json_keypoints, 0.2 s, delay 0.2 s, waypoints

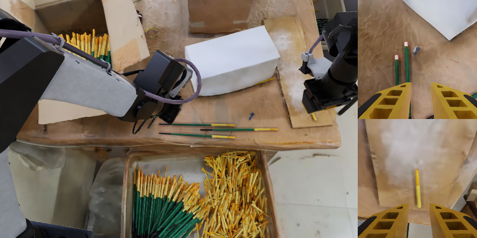R 393 -253 40, -7 -1 -100, 35 -94 -2, 22. L 368 116 42, 48 -11 -87, -42 -90 -12, 22. Camera 58 5 651, 39 12 -91, 14 -99 -7
{"right": {"points": [401.6, -251.5, 159.2, 386.0, -232.8, 39.8, 400.8, -272.4, 39.2]}, "left": {"points": [310.5, 128.9, 147.0, 359.1, 97.0, 39.9, 376.5, 134.8, 44.7]}}

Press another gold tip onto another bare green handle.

{"right": {"points": [402.2, -251.5, 159.2, 385.9, -232.6, 39.9, 401.0, -272.6, 39.1]}, "left": {"points": [314.8, 133.7, 144.3, 365.2, 104.9, 37.1, 380.8, 144.2, 42.3]}}
